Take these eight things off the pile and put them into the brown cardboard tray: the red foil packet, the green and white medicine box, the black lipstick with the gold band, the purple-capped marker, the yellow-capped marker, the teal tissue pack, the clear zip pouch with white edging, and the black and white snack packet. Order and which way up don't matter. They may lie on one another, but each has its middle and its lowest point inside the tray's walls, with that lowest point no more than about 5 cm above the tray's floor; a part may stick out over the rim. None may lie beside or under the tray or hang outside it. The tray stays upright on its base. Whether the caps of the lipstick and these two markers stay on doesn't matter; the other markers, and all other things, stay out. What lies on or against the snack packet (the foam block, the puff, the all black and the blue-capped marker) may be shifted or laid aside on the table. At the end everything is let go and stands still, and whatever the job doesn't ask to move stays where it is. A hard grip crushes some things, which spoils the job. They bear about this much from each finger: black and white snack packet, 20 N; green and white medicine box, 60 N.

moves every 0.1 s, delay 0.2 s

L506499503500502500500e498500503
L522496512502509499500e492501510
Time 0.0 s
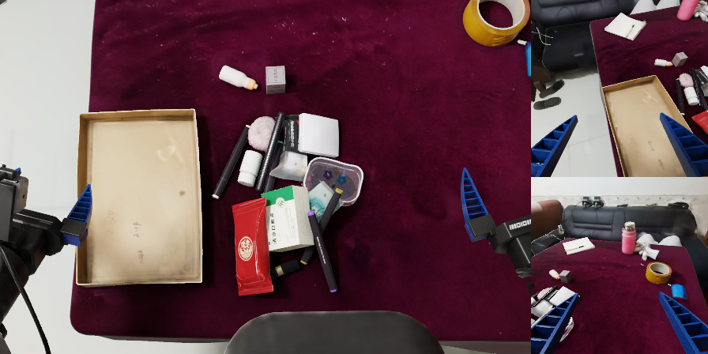C577 R583726308474525593596500527102e572713183 L424732304521559578597498476102e429721196

L545492522503518499500e484501521
L565488527504525500500e477500532
L580487524504532501500e472498541
L588489515502536502500e469493548
L587495503501538505500e468488553
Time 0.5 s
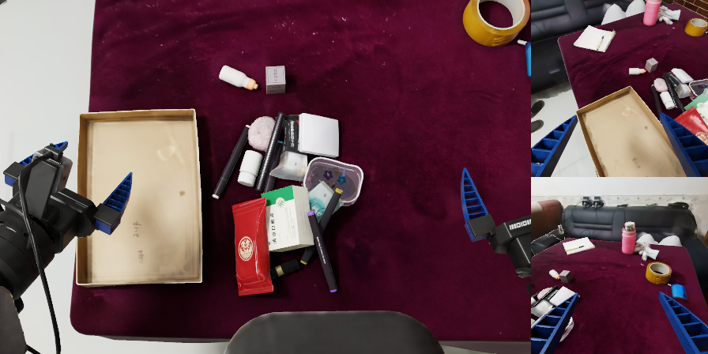C577 R583726308474525593596500527102e572713183 L441729310538556574590498456102e425721203

L580502491500539509500e469481554
L565511481497537512500e470475554
L546518475496534514500e473470551
L527524473495529516500e476467545
L509526475494524516500e480466539
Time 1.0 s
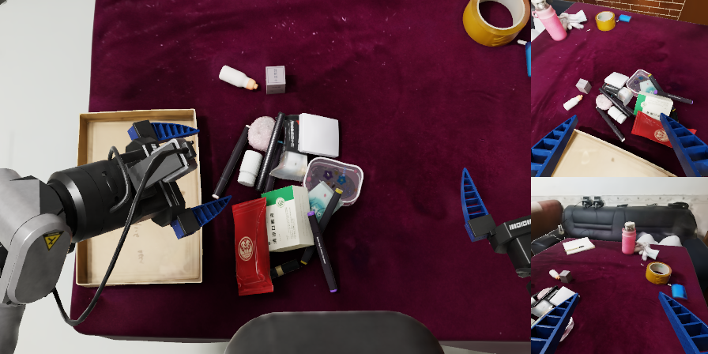C577 R583726308474525593596500527102e572713183 L483730306570563532538505408102e409712230

L496525479494519515500e483467531
L488521484495514514500e487471524
L486515489496509511500e491477517
L490509494498505507500e494486510
L495504498499502503500e498494504
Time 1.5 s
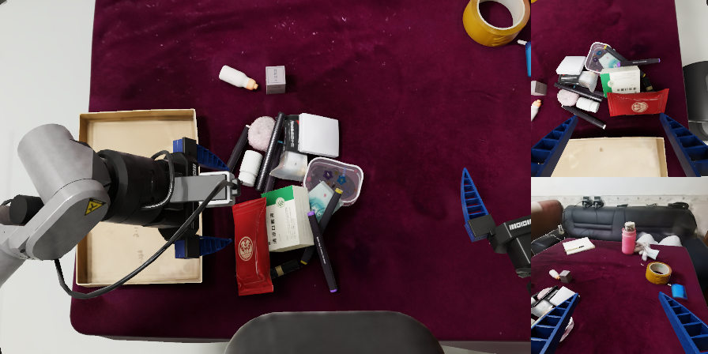C577 R583726308474525593596500527102e572713183 L485741295558581503503501400102e401698247

hold
hold
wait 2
L501501500500502501500e501500502
L507505497502506502500e504500507
L517509492504513502500e509501512
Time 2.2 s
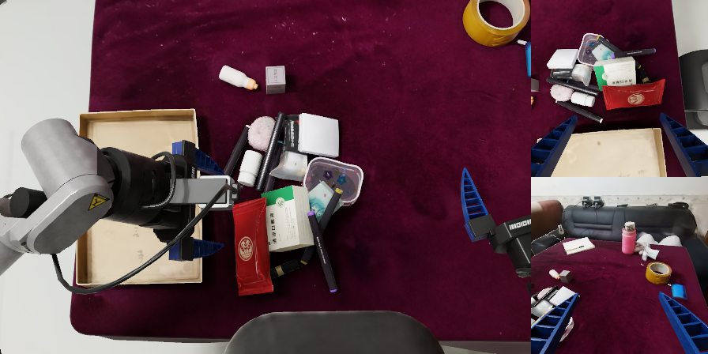C577 R583726308474525593596500527102e572713183 L483743294554584500499500400102e401695250

L526513487506520503500e514501519
L530516484507525505500e519500526
L530519481509530507500e523498530
L528521479511534509500e526495532
L523523478511536511500e528492532
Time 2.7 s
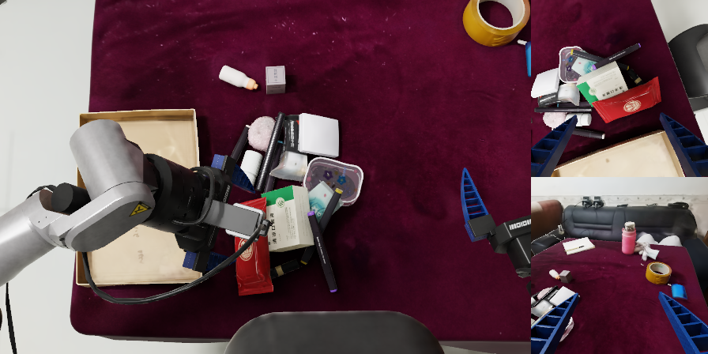C577 R583726308474525593596500527102e572713183 L492749288547588492467509406102e407694257

L516525479512537512500e530490532
L508525482512537512500e529487529
L501524486512537513500e529485526
L496522492511534513500e528485523
L491519496510530513500e525485519
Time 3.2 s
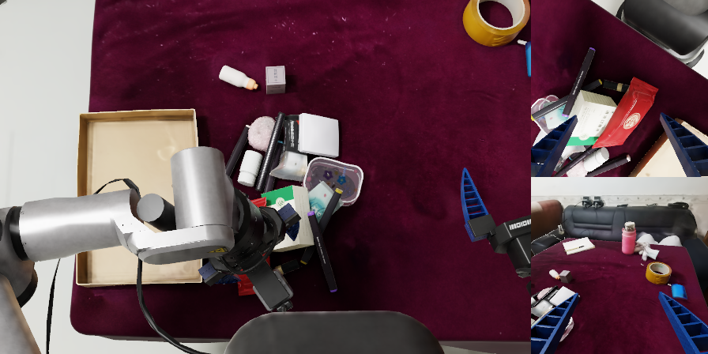C577 R583726308474525593596500527102e572713183 L499761278522597489415513448102e420690272

L489515500508525511500e521486515
L490511502506519509500e516489511
L494506502504511505500e510494506
L499502500502504502500e504498502
hold
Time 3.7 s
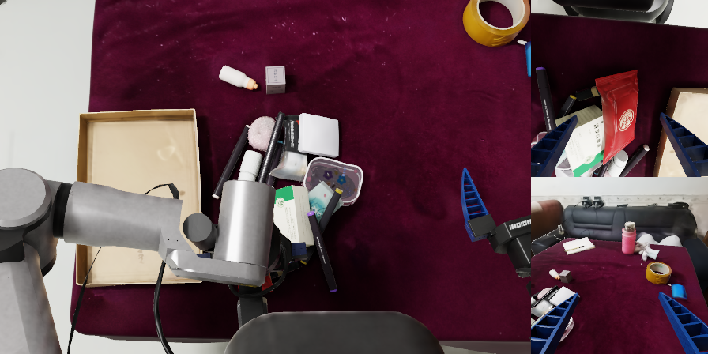C577 R583726308474525593596500527102e572713183 L495769278501600499400501491102e431684279

L502500499
hold
hold
L501506499500500500470
L501511500500500500470
L500513499500500500482e505494504
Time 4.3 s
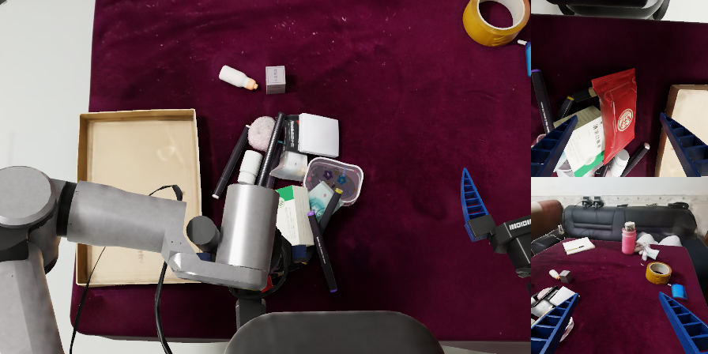C577 R583726308474525593596500527102e572713183 L495770278500600500400500493097e432683280

L500512499e505490506
L499510501
L499510500
L500508500
L500508499e504496503
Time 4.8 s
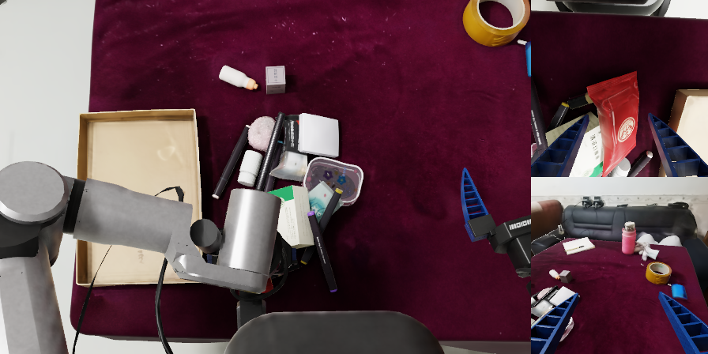C577 R583726308474525593596500527102e572713183 L495775278500600501400500494073e434682281

L501507499e505494503
L499506501
L500506500
L500506500
L501506499
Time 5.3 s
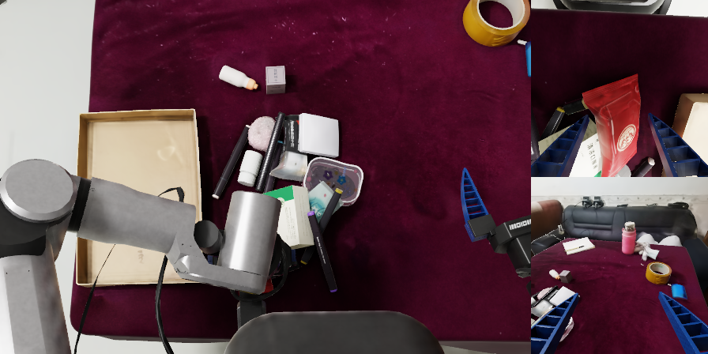C577 R583726308474525593596500527102e572713183 L495778278500600500400500493073e436682281

L500506499
L500505499
L500506499e502498501
L501506499e503499501
L500505500
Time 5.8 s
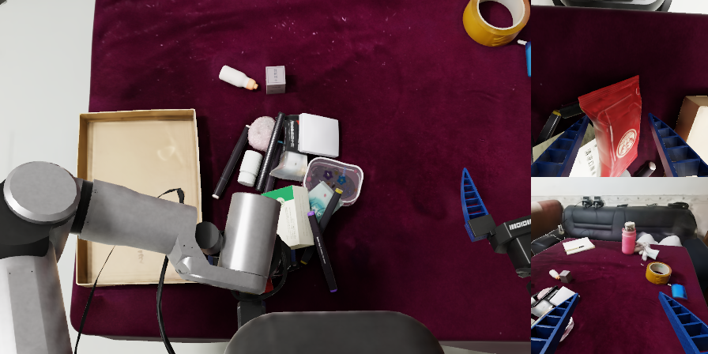C577 R583726308474525593596500527102e572713183 L495781278500600500400500493073e436683281

L500505501
L500505500
L500505499
L501504499
L500503499
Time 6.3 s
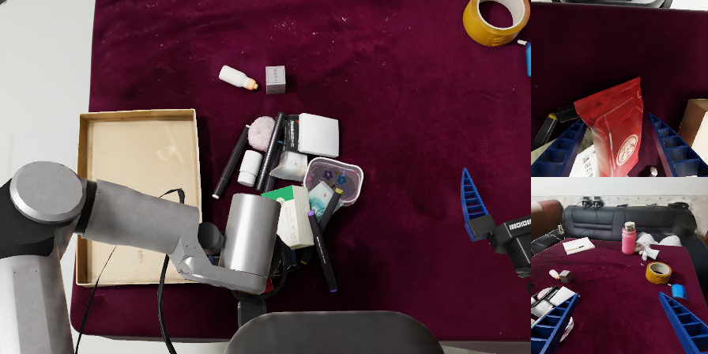C577 R583726308474525593596500527102e572713183 L495783278500600501400500493073e437683281

L500502499
hold
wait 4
L500500500499500500460
L500500500500500500460
L501499500500500500460
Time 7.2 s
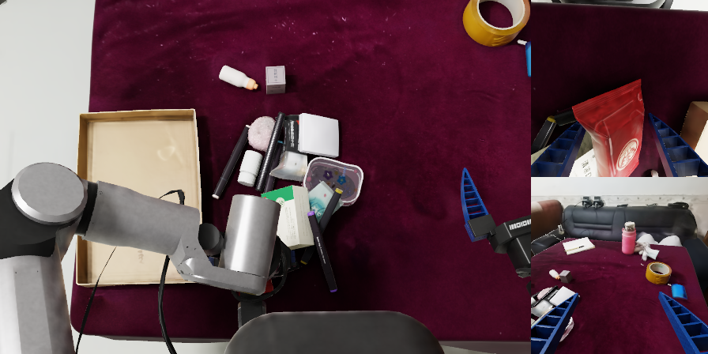C577 R583726308474525593596500527102e572713183 L495784278500600500400500494067e437684281

L501499499500500500460
L500500499500500500460
L500500500500500500460
L500485500
L500471500
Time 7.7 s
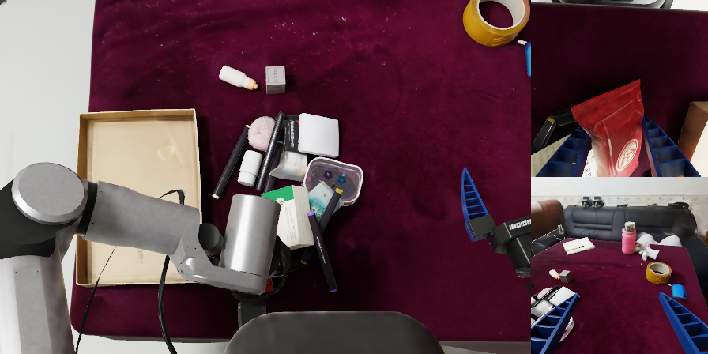C577 R583726308474525593596500527102e572713183 L495784278500600500400500493053e437684281

L492458506501500502490
L481453507500500505490
L469457510500501509490
L460463512500501512490e496455506
L461470511500501512490e499456505
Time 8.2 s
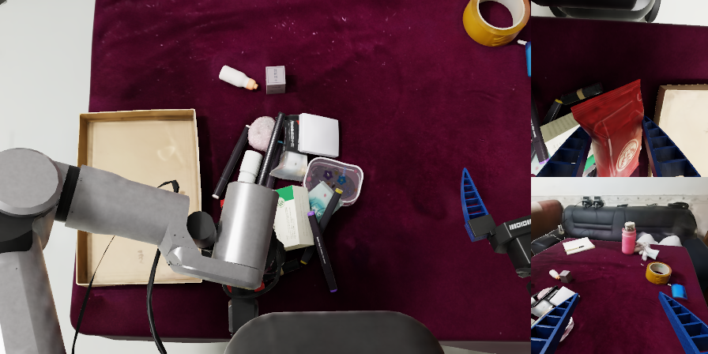C577 R583726308474525593596500527102e572713183 L491770277496600498400495494053e434675283

L464474512501501511490
L479486507500501507490
L493495503e501491500
Le502494501
hold
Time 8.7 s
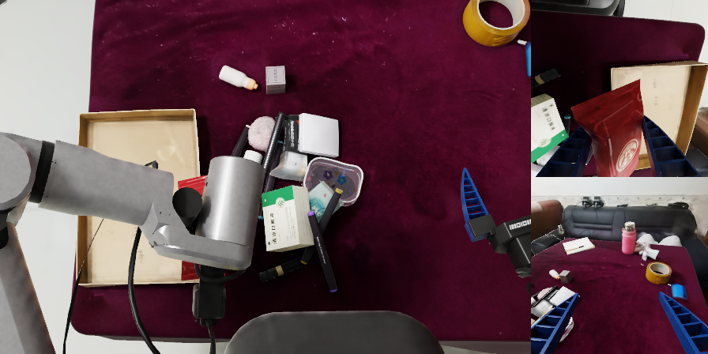C577 R583726308474525593596500527102e572713183 L475756282478597498403478496053e432659285

hold
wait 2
L490513506501499499490e489508496
L462544515501498498490e467526487
L429568514499498500490e450539475
L427560501498499503490e458533475
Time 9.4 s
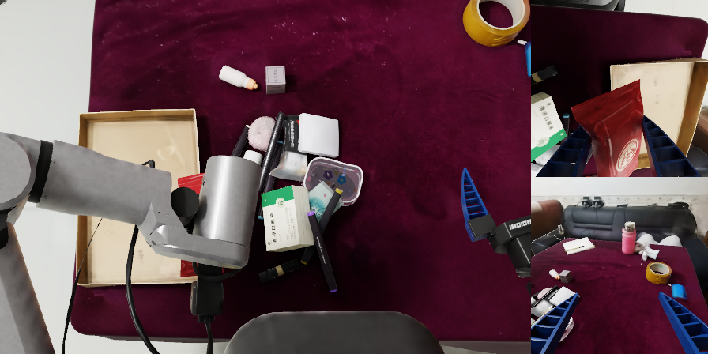C577 R583726308474525593596500527102e572713183 L472760285479598500402479496053e430659284

L461529494498499502490e480516486
L491507497
hold
hold
hold
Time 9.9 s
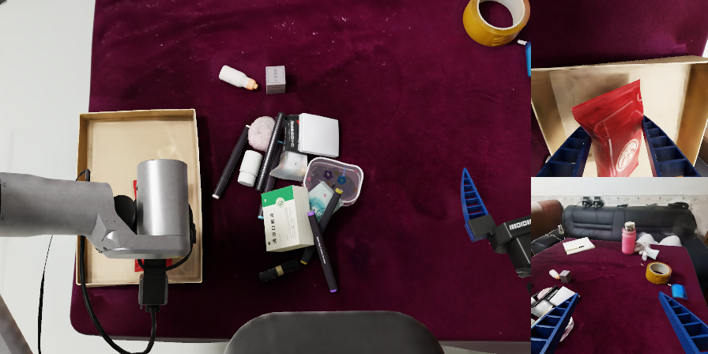C577 R583726308474525593596500527102e572713183 L452778287478597498403478496053e417670277

hold
L499502500
L499504500
L500505500
L500505500
L501505499e498510496
L500505499e498511496
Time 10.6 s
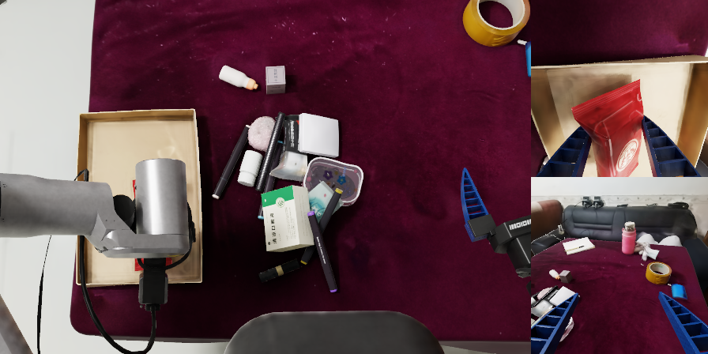C577 R583726308474525593596500527102e572713183 L452779288478598499403478495053e417670277

L501505499
L500505500
L501504500
L501503499
hold
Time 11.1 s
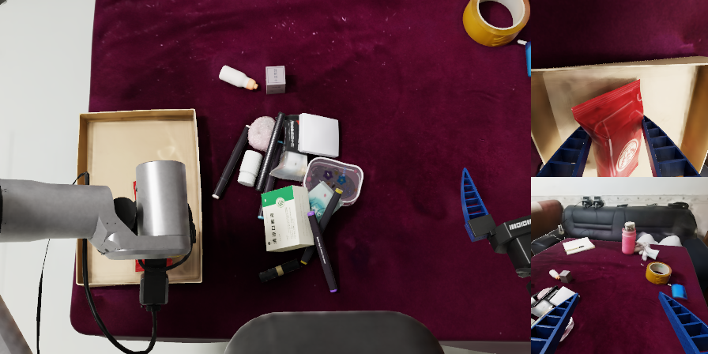C577 R583726308474525593596500527102e572713183 L452781288478598498403478495053e416674276

hold
hold
L500500499500500500520
L500499499500500500520
L501484500500500500517
L501469500
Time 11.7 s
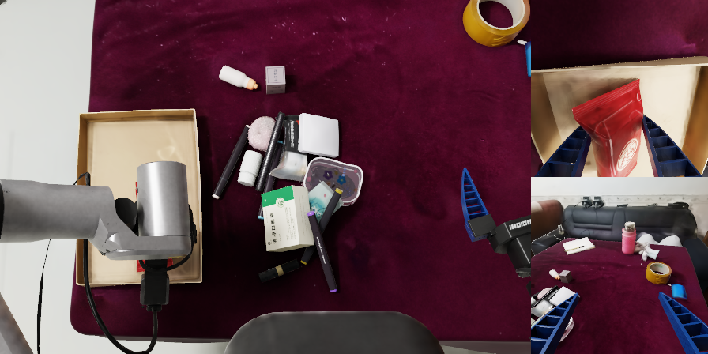C577 R583726308474525593596500527102e572713183 L452782288478598498403478495062e416673276

L514460503502495496500
L525459501502491492500
L535463501502489489500
L540467501501487488500
L539472500501488489500e502483503
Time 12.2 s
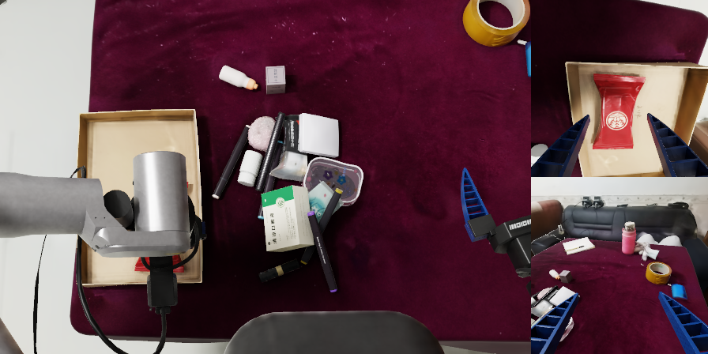C577 R583726308474525593596500527102e572713183 L459767286485599497402485487071e413666276

L534474500502489490500e502483503
L518485500501495495500
L505494501
L500499502
L500499502
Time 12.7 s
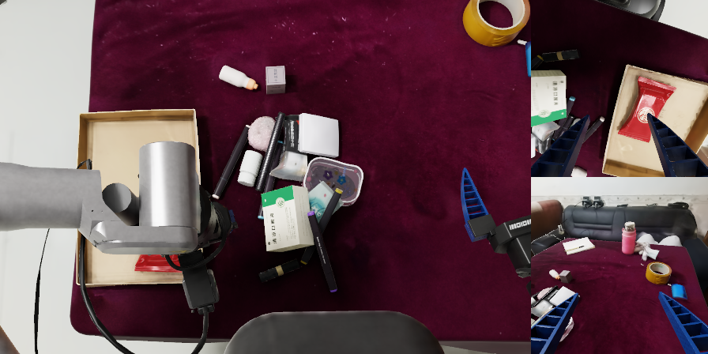C577 R583726308474525593596500527102e572713183 L473756284501600496404500471071e414660277

hold
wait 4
L503501501e502502501
L513505505e511507507
L527511508e524514514
L541516509501500500500e537521518
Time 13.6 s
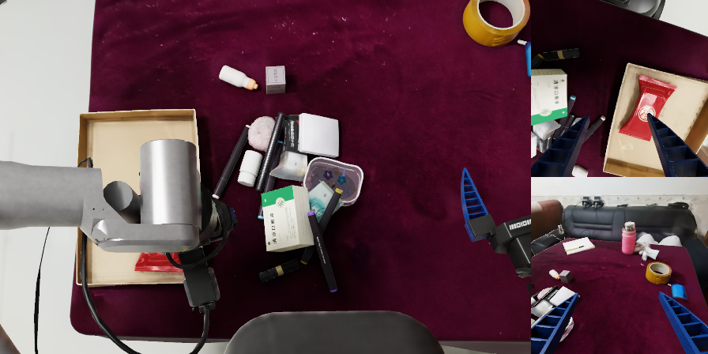C577 R583726308474525593596500527102e572713183 L474756285501600496404499471071e414660277

L551519507e547526518
L560520501e554529515
L564519495e558530510
L565517489e559528504
L561515484e556525498
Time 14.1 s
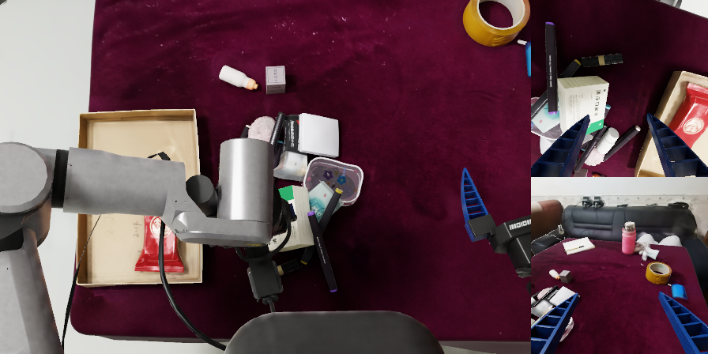C577 R583726308474525593596500527102e572713183 L498764288500600498404500471071e436671284

L553512481e548520494
L541509482e537515493
L524505488499499499500e521509495
L509502495e507504498
hold
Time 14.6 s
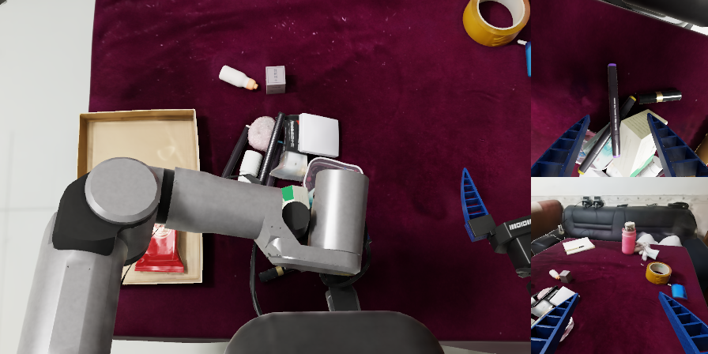C577 R583726308474525593596500527102e572713183 L523770280501600497404500471071e460681282

hold
hold
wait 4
L500505500500500500461
L500510500500500500461
L499512499500500501474
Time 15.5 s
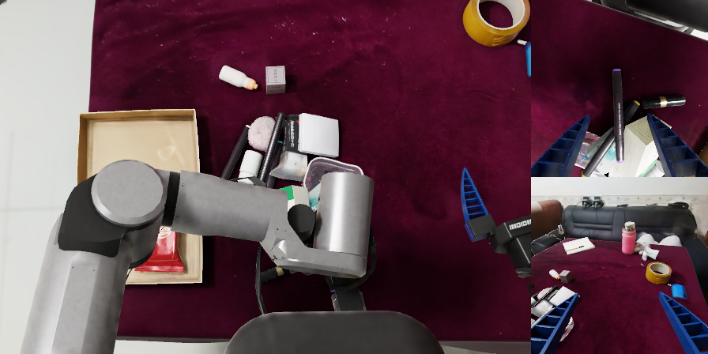C577 R583726308474525593596500527102e572713183 L525770279502600497405500470065e462682282

L499510499500500501493e506492502
L499509500e506490503
L497507503
L498507501
L499507500
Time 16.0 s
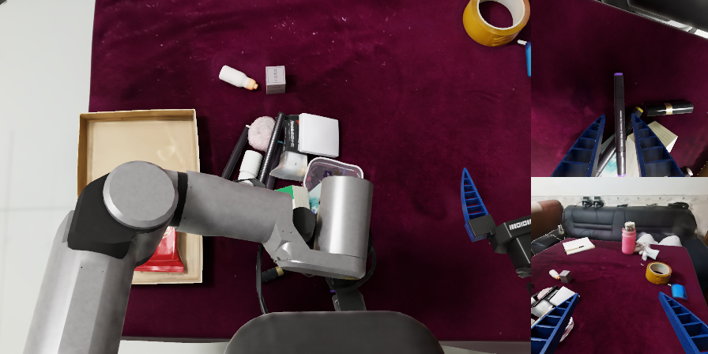C577 R583726308474525593596500527102e572713183 L525775279502600496405500469033e464682282

L499507500
L499506500
L499504500
L498502500e501496501
Le501495502
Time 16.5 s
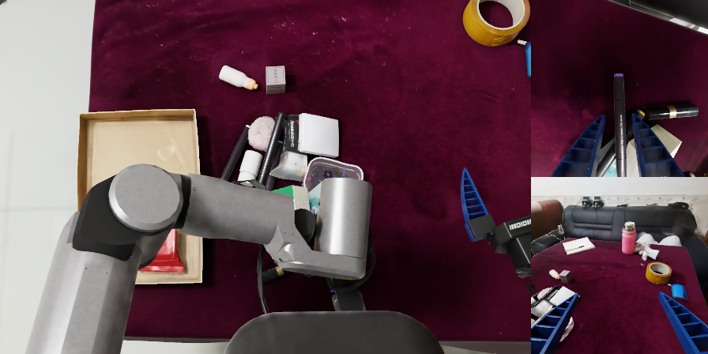C577 R583726308474525593596500527102e572713183 L526778279501600497405500469033e464683281

hold
hold
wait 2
L499502500499500499500
L500504500499500498500
L499505500499499497500
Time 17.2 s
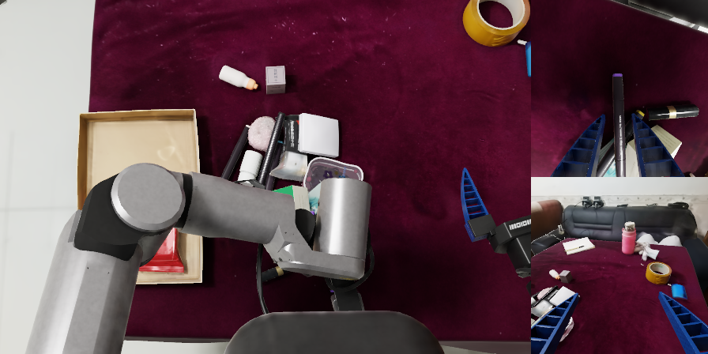C577 R583726308474525593596500527102e572713183 L525778279501600497405500470033e464682281

L499505500499500497500
L498505500499500497500
L499506500499500497500
L498506501498500497500
L498506501498499497500
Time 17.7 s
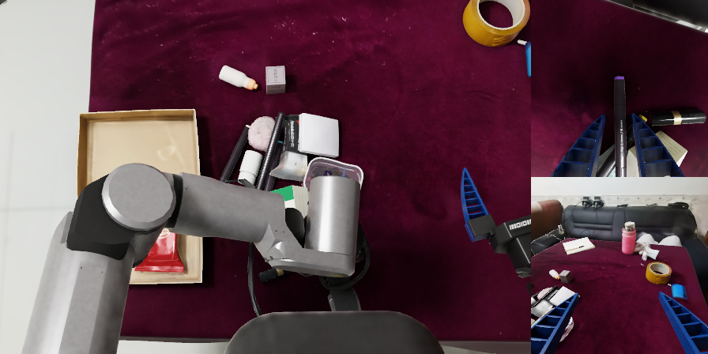C577 R583726308474525593596500527102e572713183 L526780279507600495405505470033e462683281

L498505501499498497500
L499503501
hold
hold
hold
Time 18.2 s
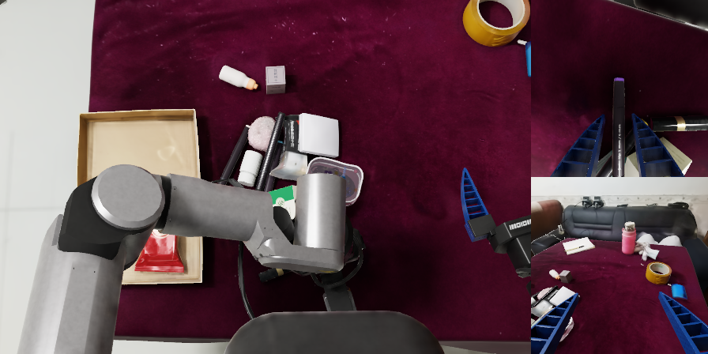C577 R583726308474525593596500527102e572713183 L526782279511599493405508469033e459685281

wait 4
L500500500500500500468
L500500500500500500468
L500500500500500500481
L500500500500500500487
L500500500500500500487
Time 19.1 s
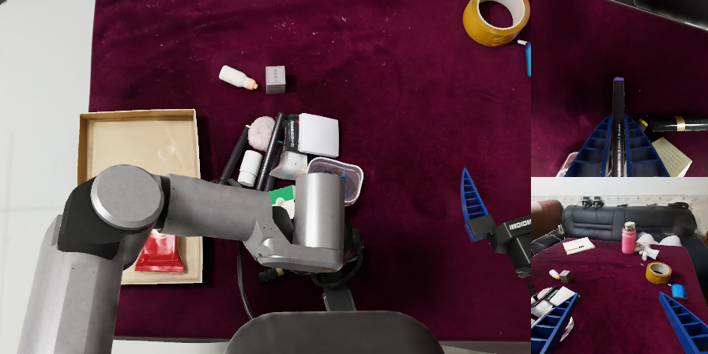C577 R583726308474525593596500527102e572713183 L525782279511599493405508469014e458685281

L500500500500500500487
L500488500
L500475500
L496462501499502501490
L491458502497503501490
L484464503493506503490
L478472503490509504490
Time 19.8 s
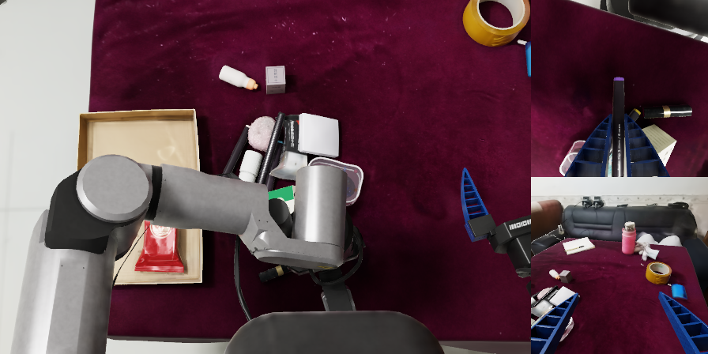C577 R583726308474525593596500527102e572713183 L524774278510599491405506469014e457681283

L474477503489509505490
L472477504489509505490
L476480503490508505490e500478504
L480483504492507504490e503476504
L487491505497504503490
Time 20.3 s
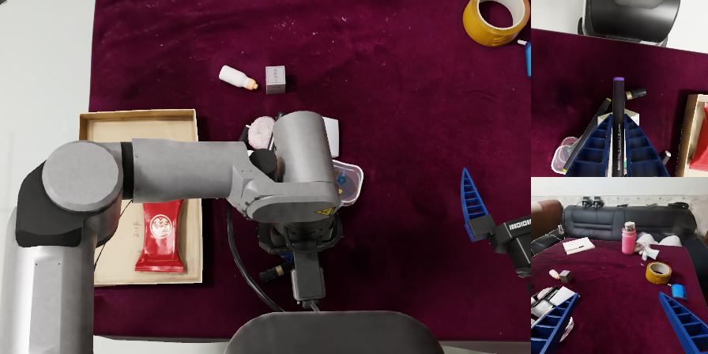C577 R583726308474525593596500527102e572713183 L511759279498596471401494487014e452673286

L495497503
hold
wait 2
L495501503500500499490e494501500
L480507510499500497490e478508498
L457516519499499495490e457516493
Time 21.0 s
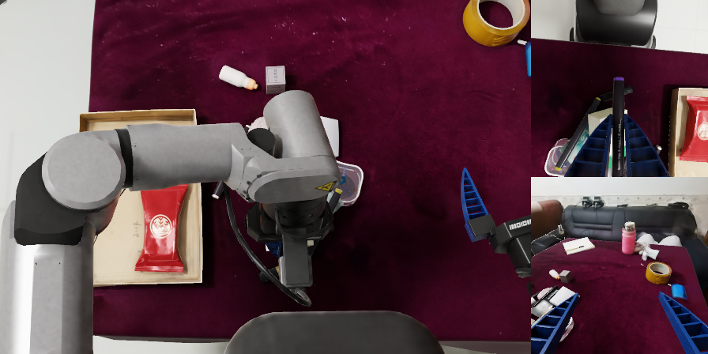C577 R583726308474525593596500527102e572713183 L507756280494594467401490492014e451668286

L433525522499498496490e440522486
L412531518500498497490e431523476
L396534508500498499490e429520467
L389532496499498503490e434515461
L395525486499499505490e445509460
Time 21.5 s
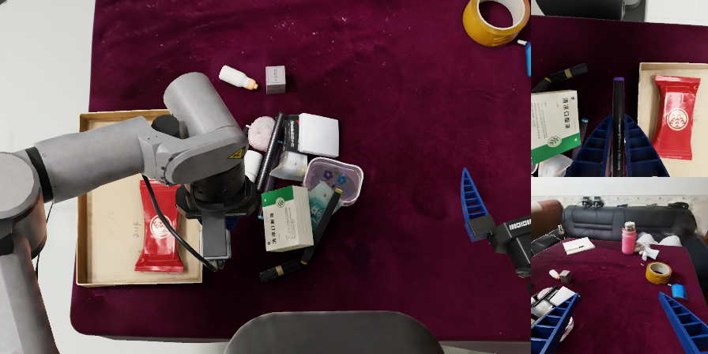C577 R583726308474525593596500527102e572713183 L476767291499594467400496492014e428675281

L414517481499500505490e458503465
L445509485499500503490e475500477
L479503493e491501491
L497500499
hold
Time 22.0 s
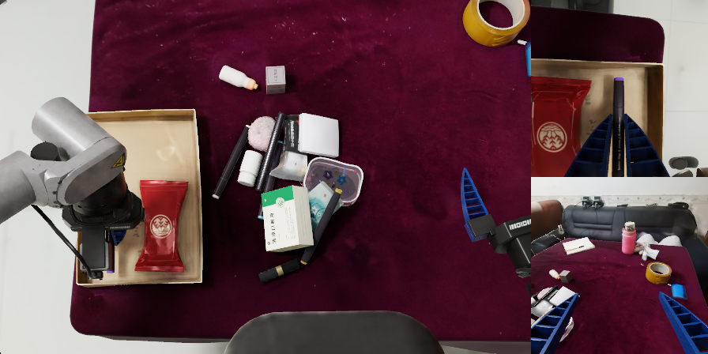C577 R583726308474525593596500527102e572713183 L435776287493594466401489492014e405678266

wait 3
L500502500
L500505500
L501506500
L502506500e505494507
L501506500e505492508
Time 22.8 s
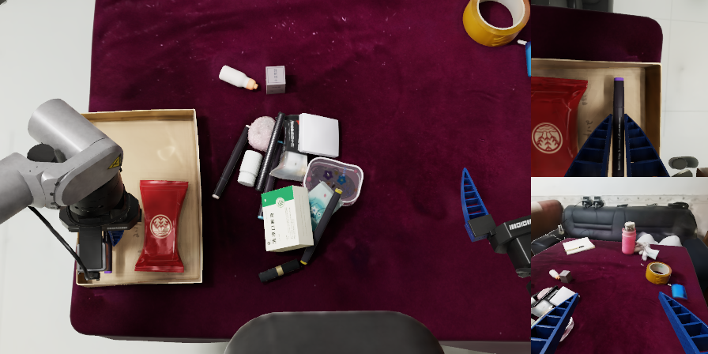C577 R583726308474525593596500527102e572713183 L434777287493594466401490492014e404679266

L499504501
L500504501
L501505500
L501506500
L501506499e505497506
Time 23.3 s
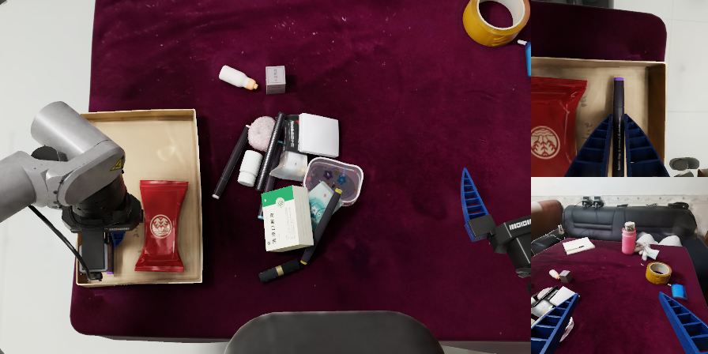C577 R583726308474525593596500527102e572713183 L434779287493594466401490492014e406677267

L501506499e505496507
L500504501
L501504501
L502502501
L501501501
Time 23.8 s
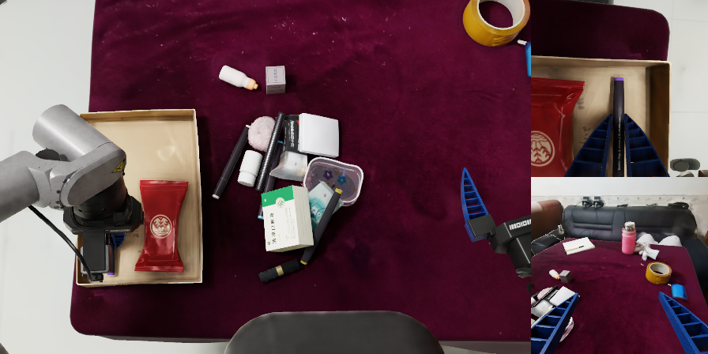C577 R583726308474525593596500527102e572713183 L434782287493594466401490492014e407677269

hold
hold
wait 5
L501500500500500500540
L501499500500500500540
L500485499500500501540
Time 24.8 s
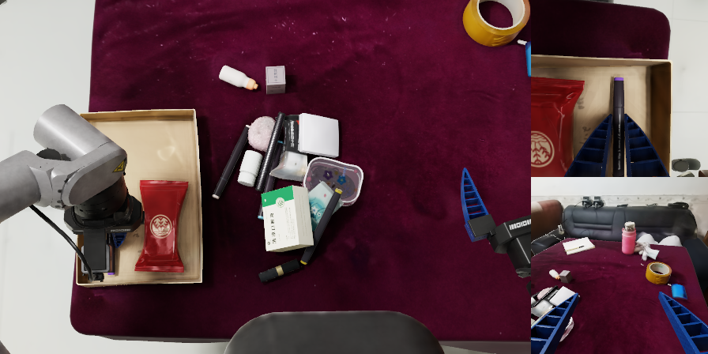C577 R583726308474525593596500527102e572713183 L434782287493594466401490492018e407676269

L500472499500500501534
L507465503502500496521
L516463504505499492509
L523468505508498489500e484472489
L529473506509498487500e485476487
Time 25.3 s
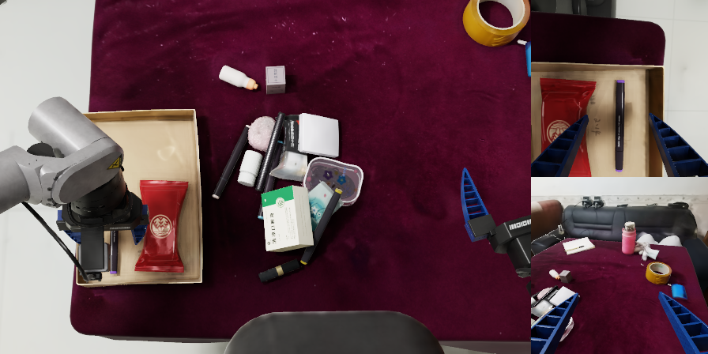C577 R583726308474525593596500527102e572713183 L437772287496595468401493492075e404671268

L529476504509498487500
L531476504510497486500
L527480503508497487500
L523483502507498489500
L512490501504499494500
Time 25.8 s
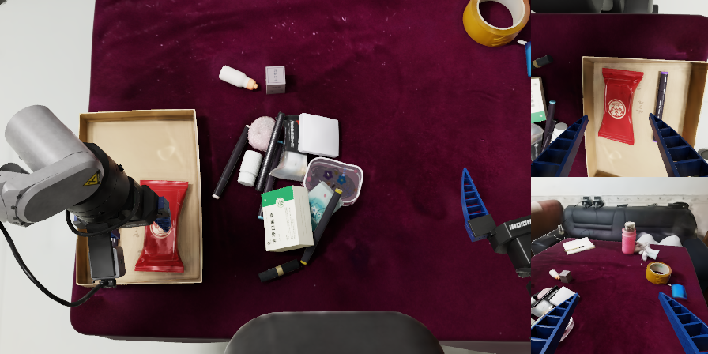C577 R583726308474525593596500527102e572713183 L453759290521596483402519489076e396661261

L502496499
L498500499
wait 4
L504503501e502504503
L518512506503500499500e506514508
L538523511506501496500e512527514
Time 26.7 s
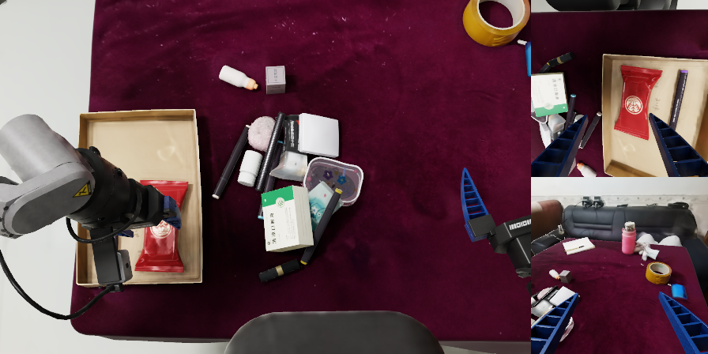C577 R583726308474525593596500527102e572713183 L457756290529595488404527489076e394660258

L557528511507501492500e518539516
L570527509507500489500e522546514
L578522506507498486500e524548510
L577514503506497484500e524545505
L563507500505498486500e520536501
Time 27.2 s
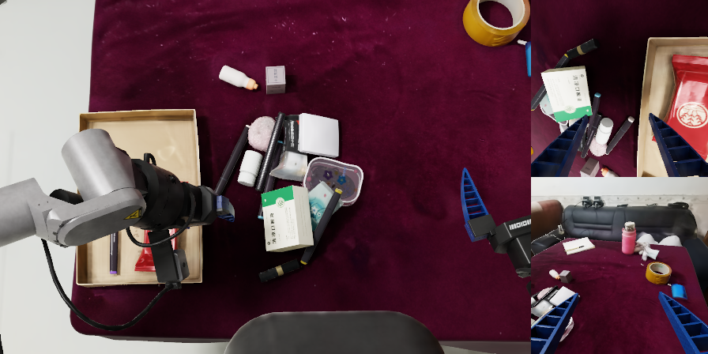C577 R583726308474525593596500527102e572713183 L478766294537593497407537492076e401674264

L540502499503498491500e513523499
L517501499501499496500e506510500
L505500500
hold
hold
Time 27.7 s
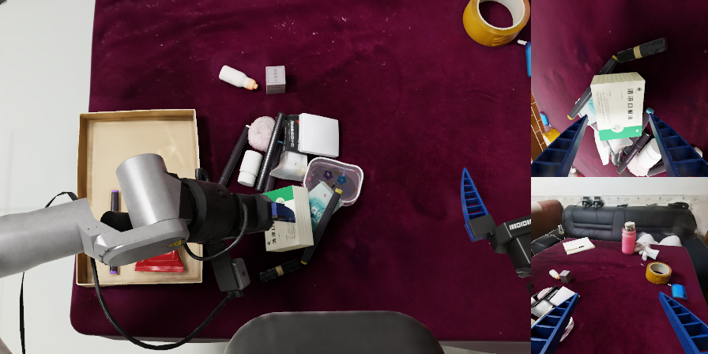C577 R583726308474525593596500527102e572713183 L503769294555584505417555492076e409689264

hold
L503504500499500500513
L505508500500500500513
L506509500500500500507
L505508499
L504508500
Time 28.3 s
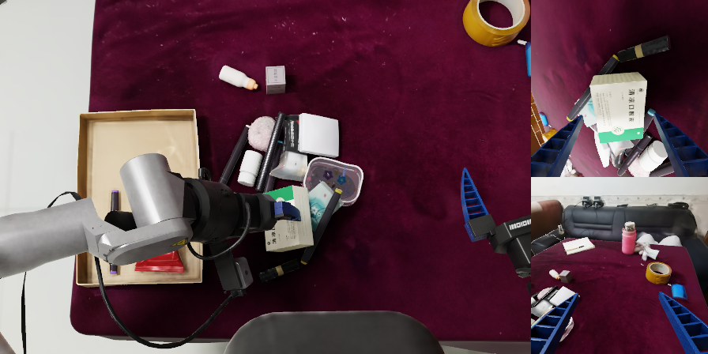C577 R583726308474525593596500527102e572713183 L505771295555584505417555492088e410690265

L504507499
L504507499
L503506499
L502506499
L502505499
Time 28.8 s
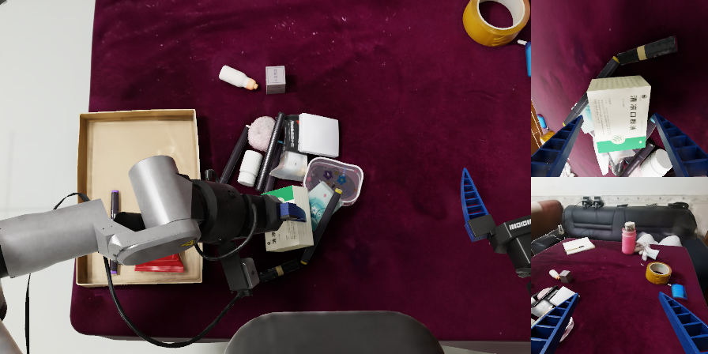C577 R583726308474525593596500527102e572713183 L507774295555584505417555492088e412692265

L503505499
L503505500
L503505499
L503505499
L503505499
